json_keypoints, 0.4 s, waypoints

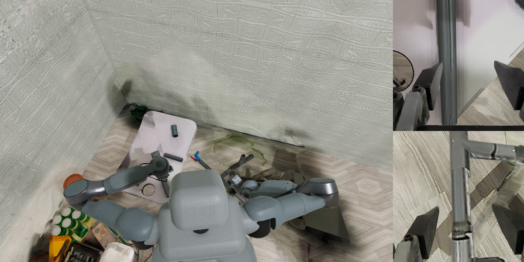R 288 -234 -112, 35 17 -92, 61 -78 9, 61. L 355 172 80, 24 4 -97, 30 -95 4, 58. Camera -124 7 1359, 50 -3 -86, -10 -99 -2
{"right": {"points": [246.2, -253.5, -1.7, 263.4, -201.8, -116.1, 313.3, -265.5, -108.5]}, "left": {"points": [325.5, 167.4, 195.8, 366.7, 134.8, 81.0, 342.9, 209.4, 78.0]}}

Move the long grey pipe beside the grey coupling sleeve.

{"right": {"points": [228.8, -255.9, 1.0, 247.0, -206.7, -114.6, 297.6, -271.0, -104.6]}, "left": {"points": [326.4, 190.8, 199.0, 368.8, 162.0, 83.6, 344.9, 236.8, 82.9]}}
